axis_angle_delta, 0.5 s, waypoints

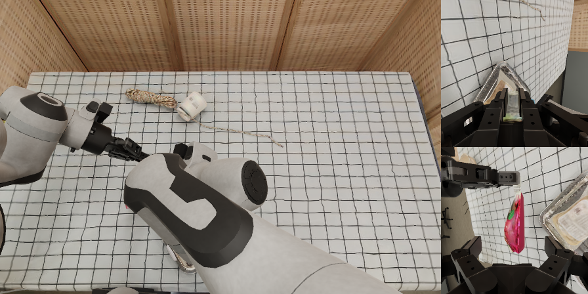R 298 172 204, 9 67 -74, -10 -73 -67, 85. L 397 224 143, -13 -78 -61, -5 -61 79, 15. Camera 152 0 874, 37 3 -93, 7 -100 0

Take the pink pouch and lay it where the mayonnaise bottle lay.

right position: 0.7 3.5 -4.4; rotation: -0.06 0.32 0.95 1.5; gripper: 8.5
left position: -0.1 -0.1 0.1; rotation: 0.10 -0.92 -0.38 0.2; gripper: 0.0
